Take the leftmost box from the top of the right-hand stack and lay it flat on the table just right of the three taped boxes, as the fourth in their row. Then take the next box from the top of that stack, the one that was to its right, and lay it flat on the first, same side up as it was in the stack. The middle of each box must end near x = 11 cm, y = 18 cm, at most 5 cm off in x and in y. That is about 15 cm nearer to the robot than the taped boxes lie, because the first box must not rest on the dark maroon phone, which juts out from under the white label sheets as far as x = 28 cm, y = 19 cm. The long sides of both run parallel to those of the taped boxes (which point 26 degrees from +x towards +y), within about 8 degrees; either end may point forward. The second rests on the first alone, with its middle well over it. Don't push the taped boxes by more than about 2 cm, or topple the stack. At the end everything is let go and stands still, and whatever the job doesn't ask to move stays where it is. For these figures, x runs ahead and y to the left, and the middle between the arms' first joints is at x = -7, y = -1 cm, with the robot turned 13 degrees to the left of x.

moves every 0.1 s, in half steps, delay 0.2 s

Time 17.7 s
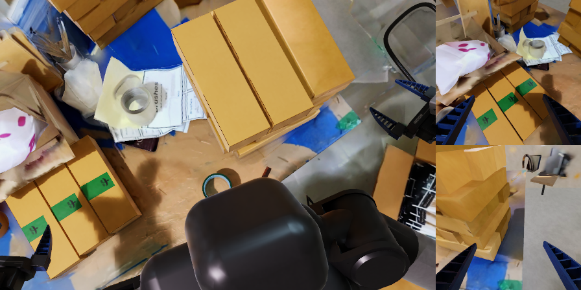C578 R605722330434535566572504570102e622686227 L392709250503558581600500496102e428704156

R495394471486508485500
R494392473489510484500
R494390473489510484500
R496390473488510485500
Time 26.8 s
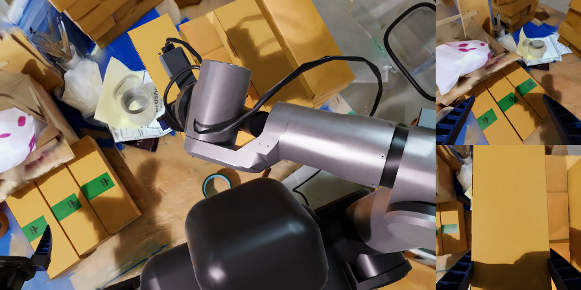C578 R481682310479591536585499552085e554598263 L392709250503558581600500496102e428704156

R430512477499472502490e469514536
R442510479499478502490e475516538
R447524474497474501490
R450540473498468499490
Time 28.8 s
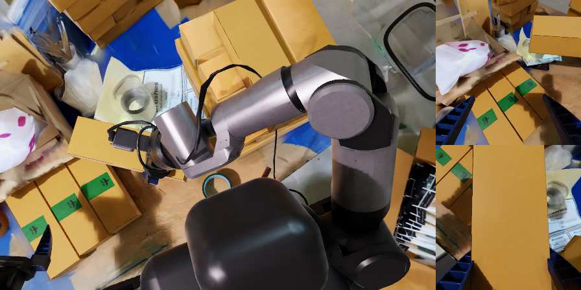C578 R457722292459591510520499598085e539619296 L392709250503558581600500496102e428704156

R497514491500492500490
R497514491499494502490
R498512493
R499512491498494499490
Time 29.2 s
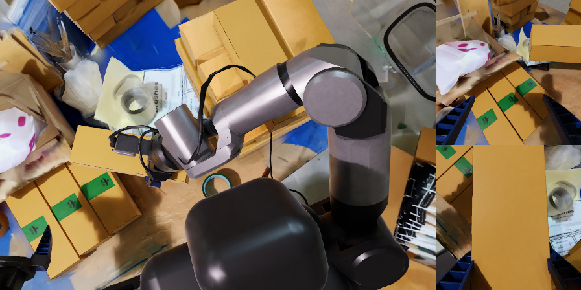C578 R457726290458591507515499599085e539625300 L392709250503558581600500496102e428704156

R498510493498494499490
R496510494499496502490
R497506497
R500502494
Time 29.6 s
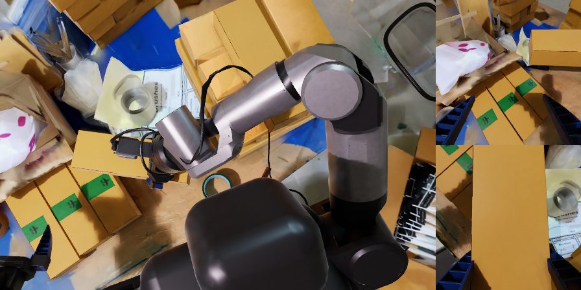C578 R457728289458591506512499599085e539628303 L392709250503558581600500496102e428704156

hold
Re500508506
Re500508506
hold
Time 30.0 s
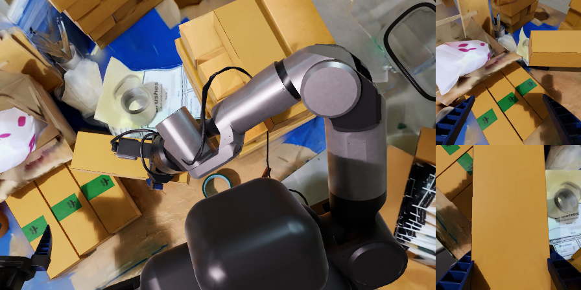C578 R457728289458591505511499599085e539629304 L392709250503558581600500496102e428704156

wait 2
L502500501e498498499
L504498506499506502500e489492501
L509496511497514503500e478482501
L512496515496520505500e466472501
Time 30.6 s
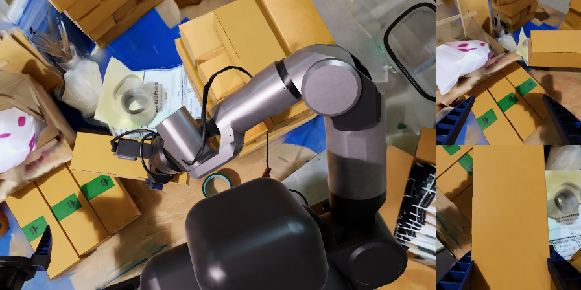C578 R457728289458590505511500599085e539629304 L392709250504558581600501494102e427703156

L515496518494526506500e461462504
L518494521492532506500e451454507
L522494522491536508500e445446513
L524496523491538508500e446438518
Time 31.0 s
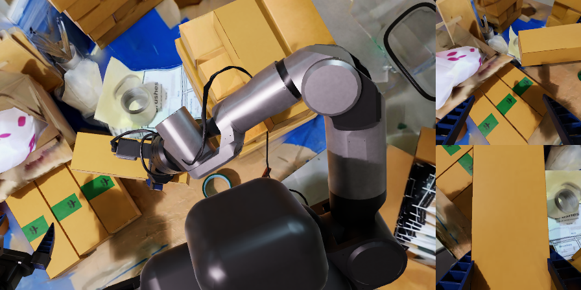C578 R457728289458590505511500599085e540630304 L396708254517562577597505475102e419696157

L527496526491542508500e441430525
L527496526489544507500e441424533
L530498525487544506500e442418542
L529500527488542504500e447416552
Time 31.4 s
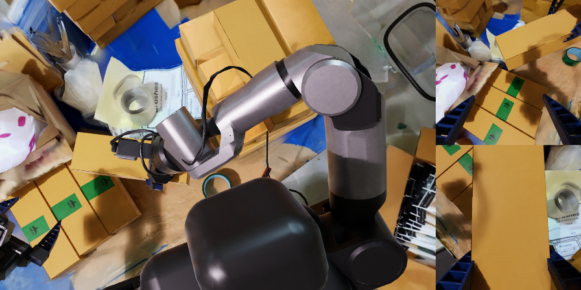C578 R457728289458590505511500599085e540630304 L402706259535568565583509446102e408682162

L527500528488542504500e452412562
L527502528488542504500e457412572
L526504530488540504500e465414581
L523508531488538504500e473416588
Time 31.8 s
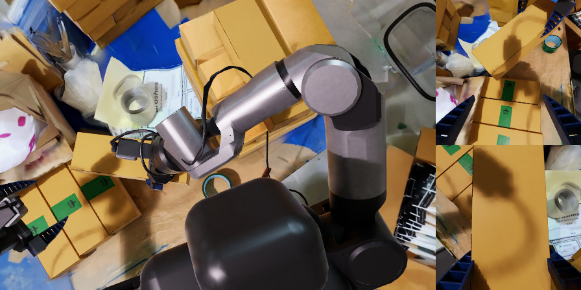C578 R457728289458590505511500599085e540630304 L407706265549573548564507424102e398666172

L521510532487538506500e483420596
L518512533489534507500e492426601
L517512537489532507500e503434600
L516516539491530508500e510440604
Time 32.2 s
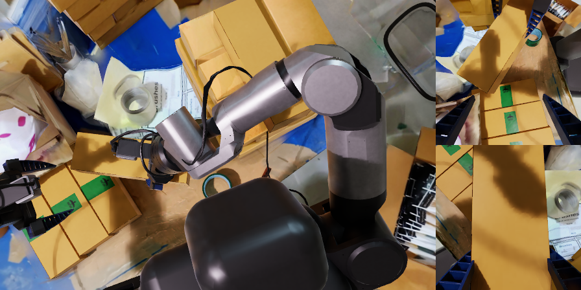C578 R457728289458590505511500599085e540630304 L413707272557579524536503407102e394648194

L514516540493528508500e519448601
L514518540495526509500e525458597
L514520540497526509500e530466592
L513522538497524509500e533472585
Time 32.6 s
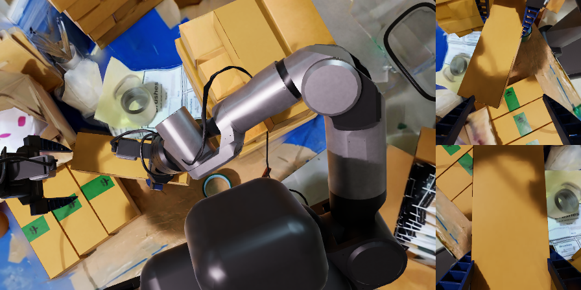C578 R457728289458590505511500599085e540630304 L417709280557582510517501401102e396638212

L513522536497520509500e535480579
L512520534499518510500e534486568
L509518530501518509500e533490559
L508516526500516506500e529494552
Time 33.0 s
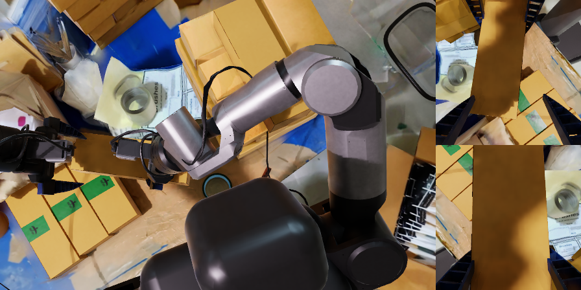C578 R457728289458590505511500599085e540630304 L420714289551586499497500400102e403632230

L506514521500512506500e525498540
L505510516500508506500e518498527
L503506509e510500516
L501502504e504500508
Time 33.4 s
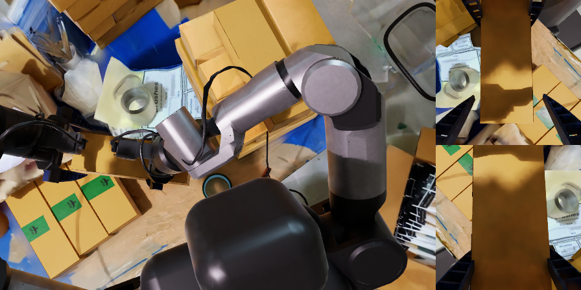C578 R457728289458590505511500599085e540630304 L422716293547588494487500401102e408631239

hold
hold
hold
hold
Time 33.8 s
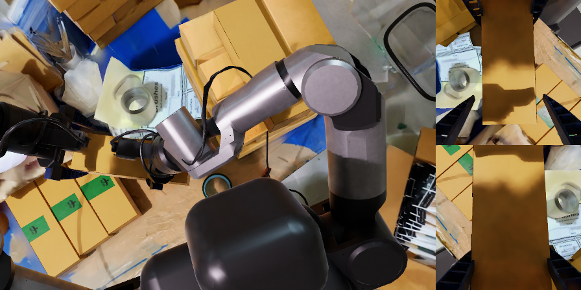C578 R457728289458590505511500599085e540630304 L422717294546588494487500401102e409631240

L500512500
L500522500
L503528497
L503526497
L503516497
L507512498
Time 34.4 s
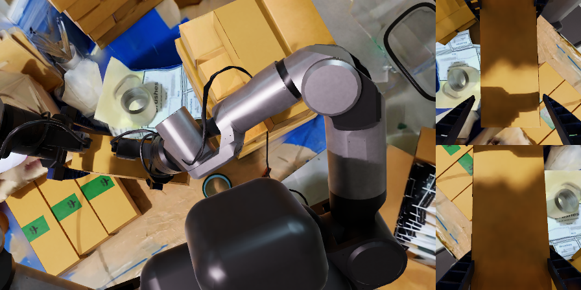C578 R457728289458590505511500599085e540630304 L422720294546589495488500401102e409632241

L511514497
L511516497
L509514497
L509512497
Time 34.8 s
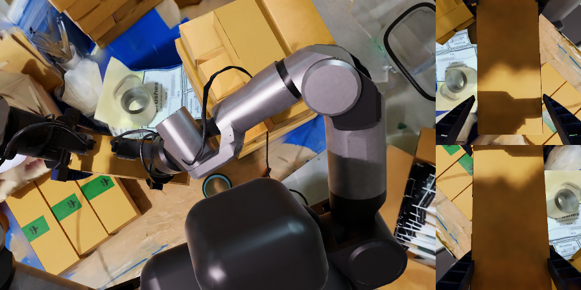C578 R457728289458590505511500599085e540630304 L423724294546589495488500401102e408633241

L509510497
L507510498
L507510498
L507510498
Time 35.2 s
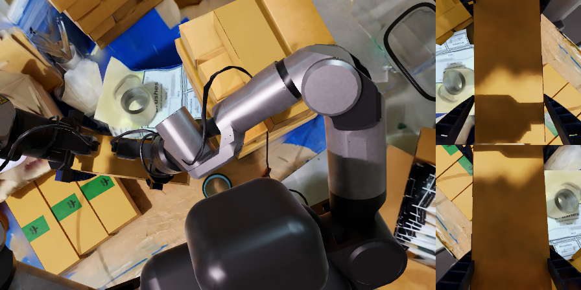C578 R457728289458590505511500599085e540630304 L424726293546589494487500401102e408633241

L507508498
L507508498
L507506498
L507506498
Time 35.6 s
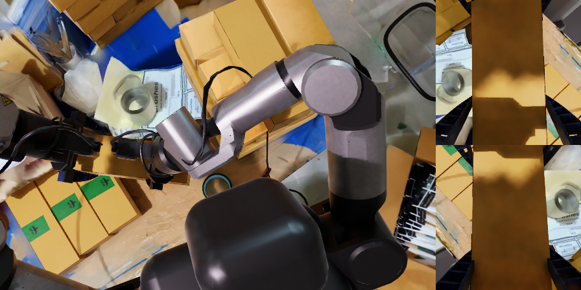C578 R457728289458590505511500599085e540630304 L425727293546589494488500401102e408633242

L507508498
L507508498
L507506498
L507506498
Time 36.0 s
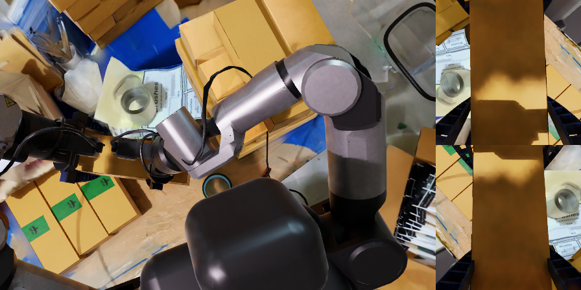C578 R457728289458590505511500599085e540630304 L426729293546589494487500401102e408634242

L505508497
L505508497
L506506500
L506504500501500498469
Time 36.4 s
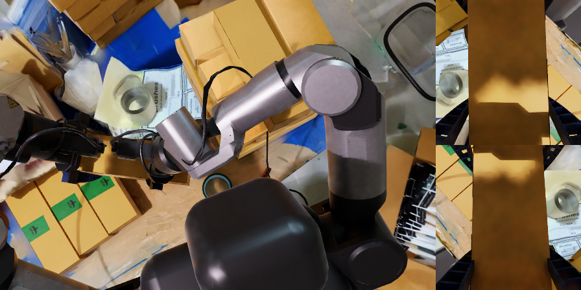C578 R457728289458590505511500599085e540630304 L426730293546589494488500401102e408634242

L504502499501500498469
L503500499498500499482
L501500498500500500486
L503500499500500500487
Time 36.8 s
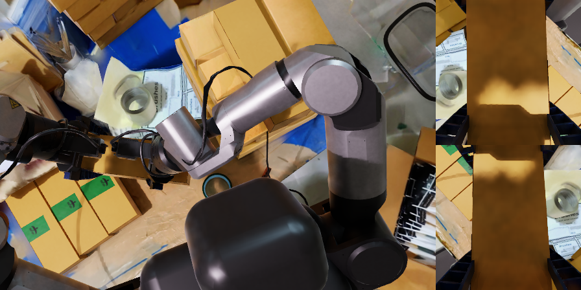C578 R457728289458591505512500599085e540630304 L427730293546588494488500401086e408634242

L503500499500500500487
L500500500500502500487
hold
hold
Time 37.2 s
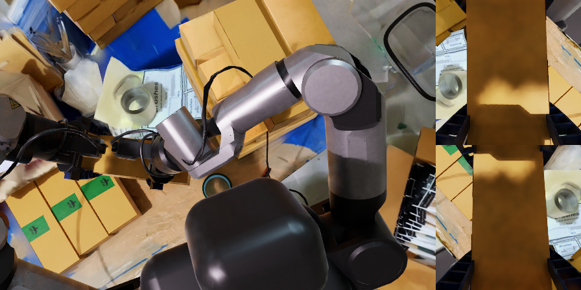C578 R457728289458591505511500599085e540630304 L427730293546588495488500401085e408634242

hold
hold
R500500500500500500519
R500500500500500500519
R499502502501500498513
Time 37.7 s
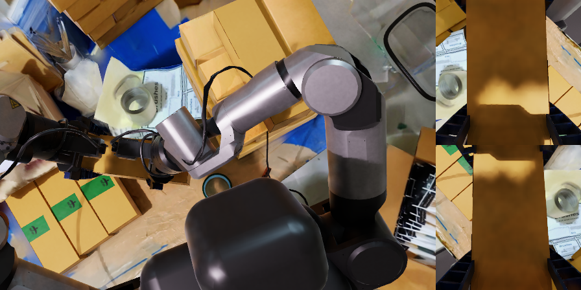C578 R457728289458590505511500599087e540630304 L427730293546588494487500401085e408634243

R501502503
hold
hold
hold
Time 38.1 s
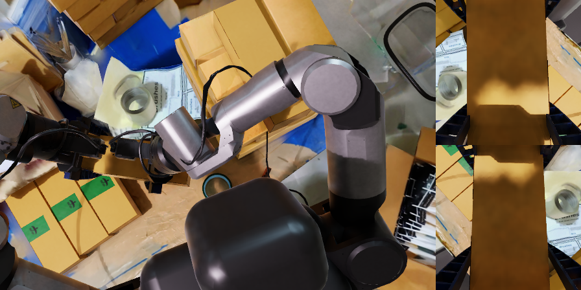C578 R456728289458591505511500599102e540630305 L427730293546588494487500401085e408634243

R513476498
R524452497
R530420504501502503500
R539404511501506504500
R538398525502512507500
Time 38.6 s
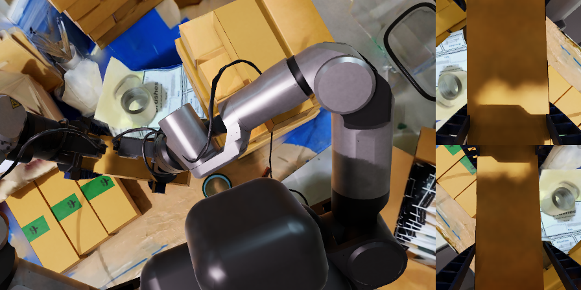C578 R462720289459591505512500599102e547626304 L427730293546588494487500401085e408634243

R538400538503516505500
R539400542503518505500
R535398545504520508500
R539400547503522509500
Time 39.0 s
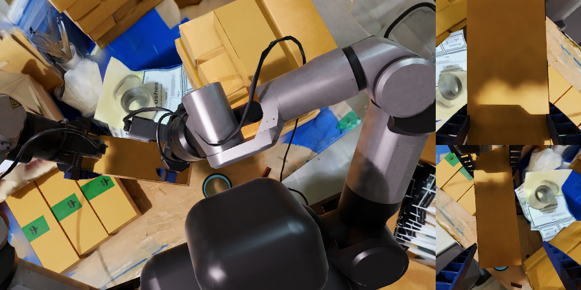C578 R471700295457590510523500597102e562621301 L427730293546588494487500401085e408634243

R544402546503522509500
R558414547502528507500
R570422544503532505500
R569448533503530503500e558492465
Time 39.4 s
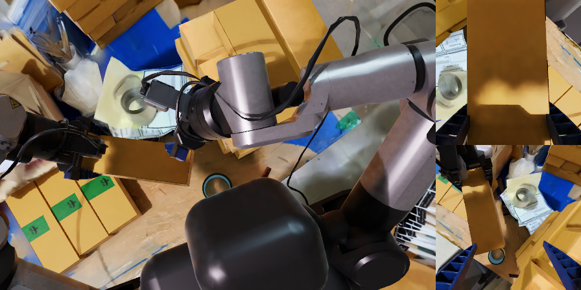C578 R480684304456588518538500593102e574618297 L427730293546588494487500401085e408634243

R563466525503528505500e553494467
R559482520502524501500
R560488516500524500500
R566492516500528500500
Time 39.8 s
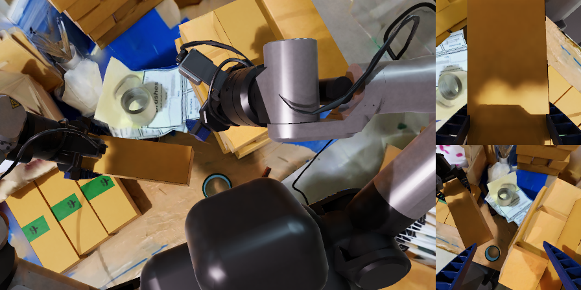C578 R495674311459586530559500581102e587618290 L427730293546588494487500401085e408634243

R558494515502524501500
R558496515502522501500
R566496516502526501500
R559496513502524501500e534508473
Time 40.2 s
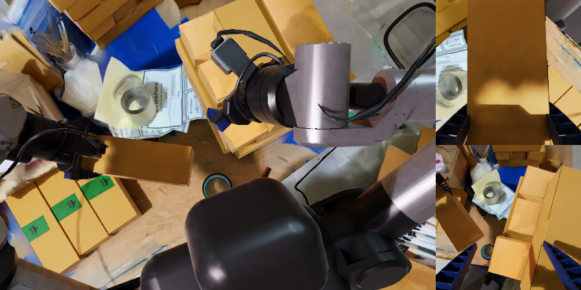C578 R506673314465586536572500570102e594619287 L427730293546588494487500401085e408634243

R551496511502520501500e528504473
R547494511500518500500
R539496509500516500500
R531496508500512500500
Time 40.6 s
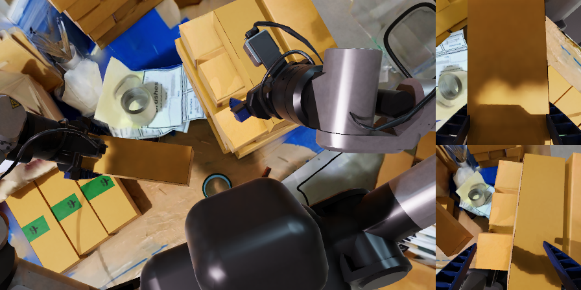C578 R518672317471586542582500557102e601622283 L427730293546588494487500401085e408634243

R523498506500508500500
R520498504502508501500
R518498504502506501500
R514498503500504500500e507496485
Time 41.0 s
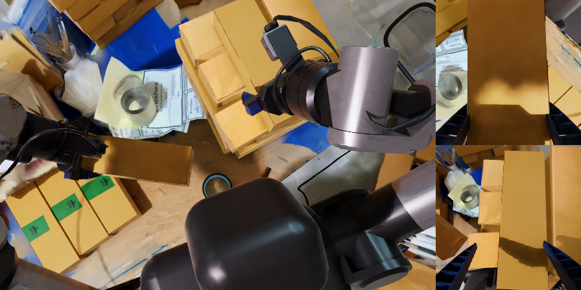C578 R524672319475586545587500549102e604624282 L427730293546588494487500401085e408634243

R512498502500506500500e505492485
R510494501
R510498501501504498500
R512500502
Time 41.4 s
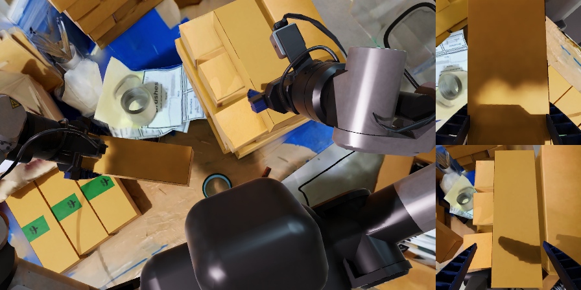C578 R527672319476586546589500545102e605624280 L427730293546588494487500401085e408634243

R508498503500502500500
R504498501
hold
hold
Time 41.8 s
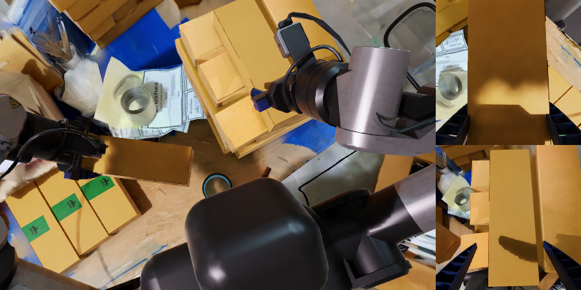C578 R528672320477586546590500544102e606624280 L427730293546588494487500401085e408634243

hold
L506508496497504501490e501504504
L519532481495520503490e500518519
L535560465490542505490e503536535
L551582454488558504490e504556546
L563592451491566501490e503570547
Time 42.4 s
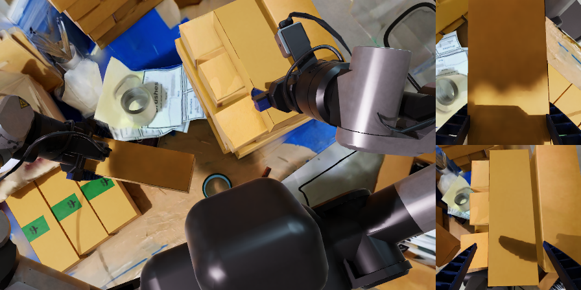C578 R529672320478586546590500544102e606624280 L430737290542589485473496404085e408639246

L568592455495568496490e504578544
L569584464499564491490e506580540
L566570473503554491490e505574529
L557554481505542491490e504560518
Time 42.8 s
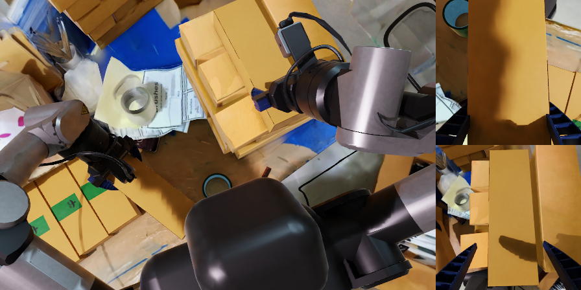C578 R529672320478586546590500544102e606624280 L442755282530589465431494428085e409652254

L539532490503526492490e503540511
L516512495501510496490e501518504
L503502497
hold
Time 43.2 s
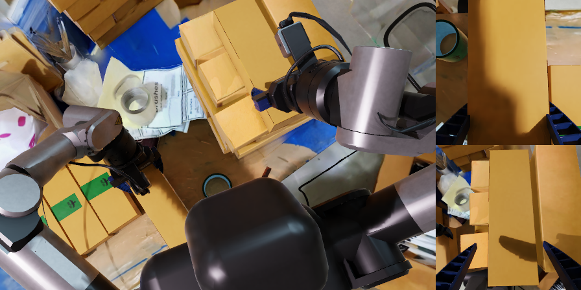C578 R529672320478586546590500544102e606624280 L449762280526588462418500443085e410661258

hold
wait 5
L500512500
L500524500
L500520500
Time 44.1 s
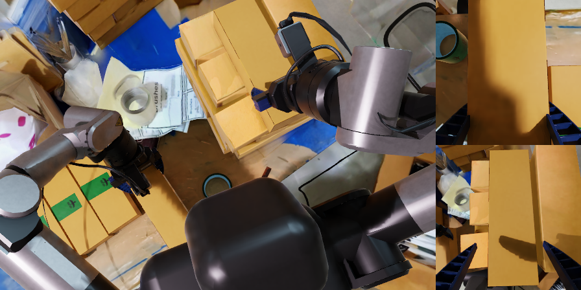C578 R529672320478586546590500544102e606624280 L449763280526589462418500443085e410662258

L498520499
L498522499
L499522497
L498520499e498526499
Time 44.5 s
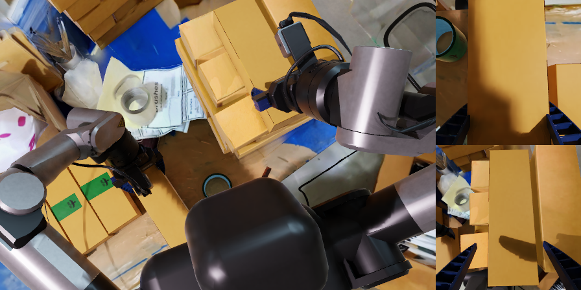C578 R529672320478586546590500544102e606624280 L450767280526589462418500443085e410665258

L498520499e496528499
L501518498
L501516498
L500514500
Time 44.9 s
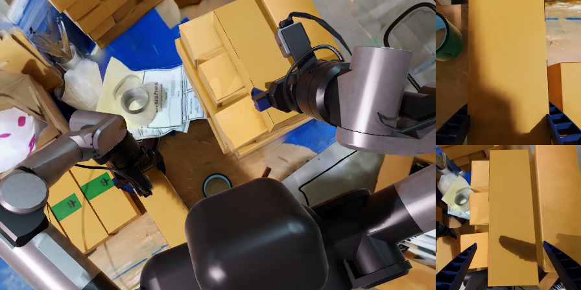C578 R529672320478586546590500544102e606624280 L449771279526589462418500443085e410669259

L498514499
L498514499
L498512499
L498510499
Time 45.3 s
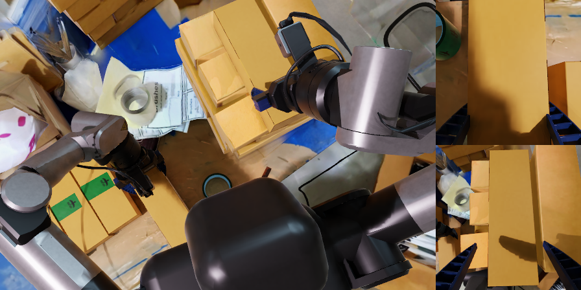C578 R529672320478586546590500544102e606624280 L450773280526589462418500443085e411671259

L498510499e497520497
L498510499e496520494
L501508498
L498508499
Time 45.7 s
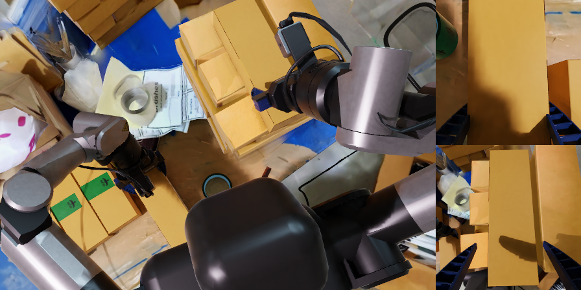C578 R529672320478586546590500544102e606624280 L449775280526589462418500443085e411672259

L500508500
L500508500
L500508500
L498508499
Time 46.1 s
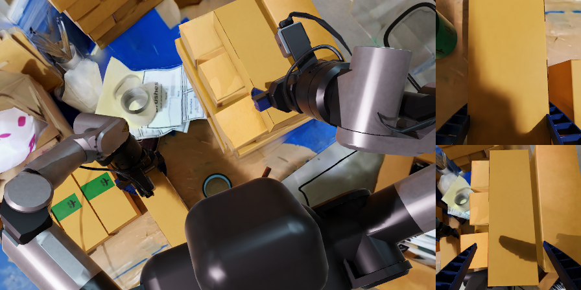C578 R529672320478586546590500544102e606624280 L450776279526588462418500443085e410674258

L498508499
L498510499e499518496
L498510499e499518496
L503506499
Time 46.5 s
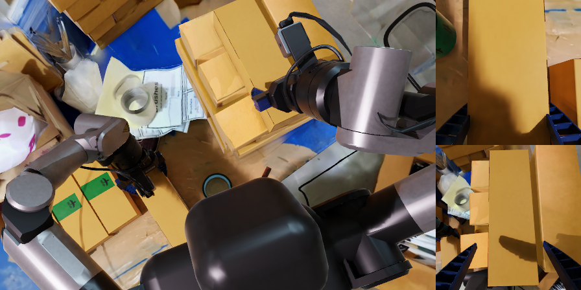C578 R529672320478586546590500544102e606624280 L449778280526589462418500443085e411675258

hold
hold
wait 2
L498500499500500500518
L498500499500500500518
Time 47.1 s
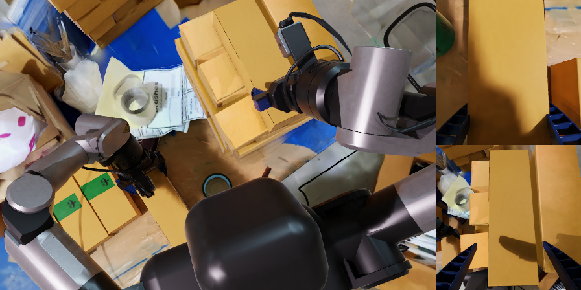C578 R529672320478586546590500544102e606624280 L450779280526589462418500443085e410677258

L498500499500500500512
hold
L500500500
hold
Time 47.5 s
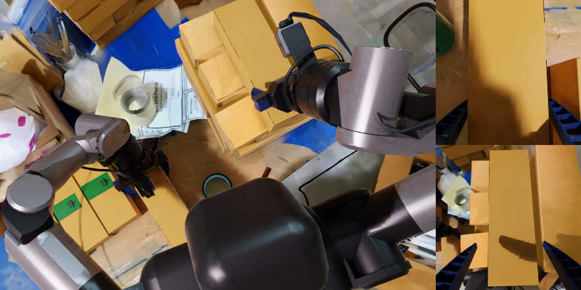C578 R529672320478586546590500544102e606624280 L449778280526588462418500443101e410676258

hold
L499490502
L497478503
L498470506
L498468506
L501474504
L501474504
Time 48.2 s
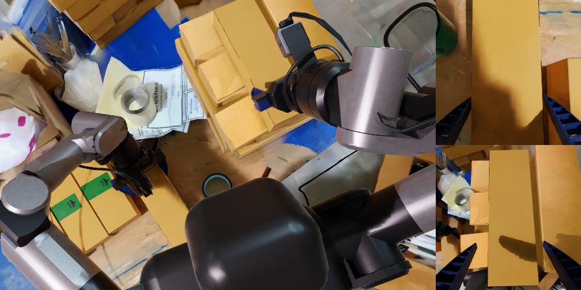C578 R529672320478586546590500544102e606624280 L449773280526588461418500443101e409674257

L499472504
L498470506
L498470506
L501482504
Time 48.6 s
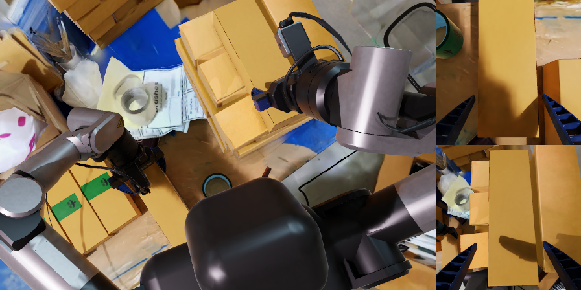C578 R529672320478586546590500544102e606624280 L448768281526588462418500443101e409671257

L501494503
hold
hold
L499498497497500501500e501498503
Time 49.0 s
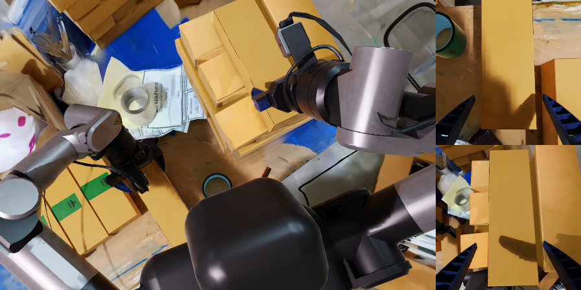C578 R529672320478586546590500544102e606624280 L448766281526589462418500443101e408669257

L487492494e501488503
L474486489496500505500e500476500
L456478486494498511500e501464498
L448470479492496510500e501454496
L438462477492492512500e501446492
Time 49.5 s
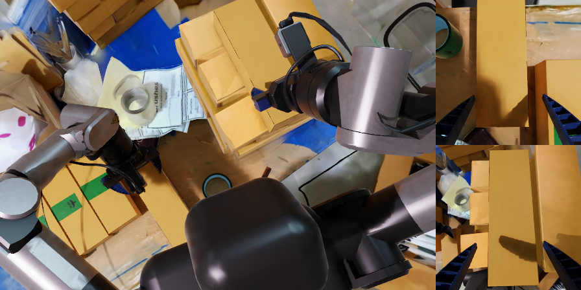C578 R529672320478586546590500544102e606624280 L444763279524588459418495442101e408664256

L430454475491490514500e502440488
L429446472492486512500e501434484
L427438472492482510500e502430475
L429432472495478509500e502428469
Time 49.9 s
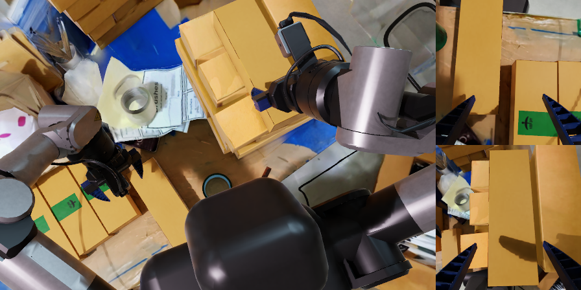C578 R529672320478586546590500544102e606624280 L431754274521587455424485437101e408652254

L433430474499472508500e504428463
L441428476502470507500e504430457
L446428478505468504500e503436453
L456430479507468498500e504442451
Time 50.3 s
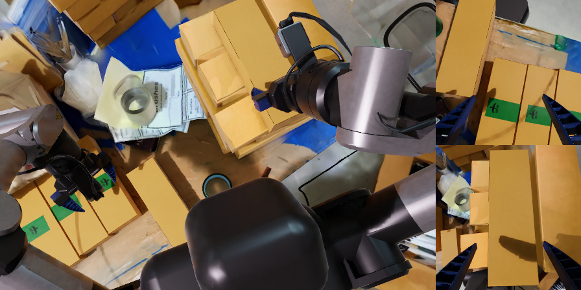C578 R529672320478586546590500544102e606624280 L419741269524587457436481426101e409640248

L462436481509466497500e502450448
L469442485511468497500e502456448
L477446488512470496500e502462450
L482452492513474494500e502470454
